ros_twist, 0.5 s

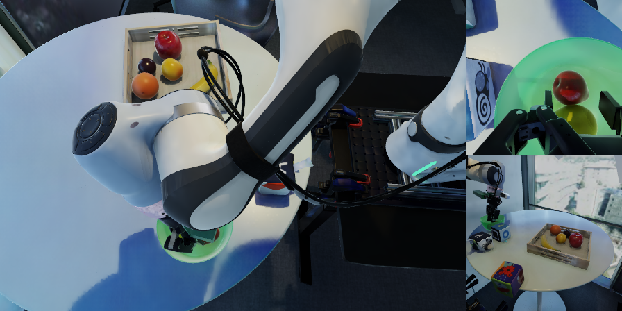R 531 267 63, -30 8 -95, 20 98 3, 54. Camera 465 406 676, 2 -45 -89, -100 -7 1

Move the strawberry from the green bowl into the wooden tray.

twist: {linear: {x: -0.010, y: 0.002, z: -0.036}, angular: {x: 0.00, y: 0.00, z: 0.00}}
gripper: {position: 0.055}
